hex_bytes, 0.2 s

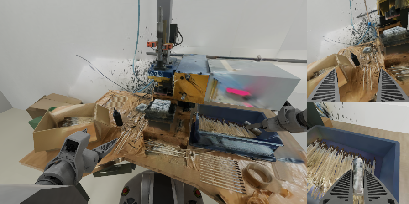R 535 484 501, -4 77 63, 100 1 5, 31. L -221 386 355, 3 36 93, 94 30 -15, 119. Base. Camera 588, -1 53 85, 100 1 0

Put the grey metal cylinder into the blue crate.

7598099288088087FAFFF80080080080080080002A800800800
